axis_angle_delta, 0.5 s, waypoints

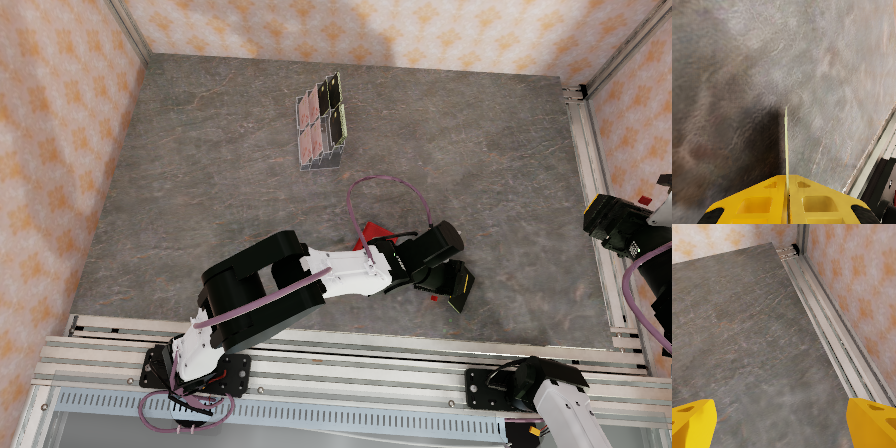R 252 -372 281, 77 -26 -58, -32 -95 0, 66. L 194 -194 38, 0 -75 -66, -30 -63 72, 0. Camera 8 51 780, 37 1 -93, 6 -100 1

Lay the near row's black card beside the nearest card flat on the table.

right position: 0.0 0.0 0.0; gripper: 6.6
left position: 0.1 -0.3 0.4; rotation: -0.84 -0.51 0.15 0.6; gripper: 0.0
